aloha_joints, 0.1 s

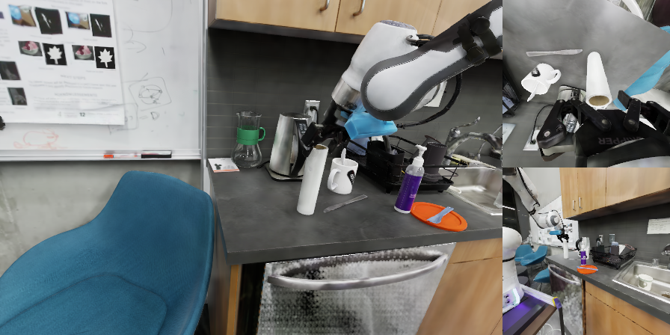R joints 7 -10 -4 -140 -9 156 14, 566 25 185, 42 -3 -91, 7 100 0, 86. Camera 105 572 410, 75 -54 -38, -55 -83 8
[0.126, -0.172, -0.073, -2.443, -0.164, 2.715, 0.250, 0.97]

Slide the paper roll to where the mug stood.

[0.133, -0.338, -0.063, -2.461, -0.151, 2.570, 0.242, 0.97]
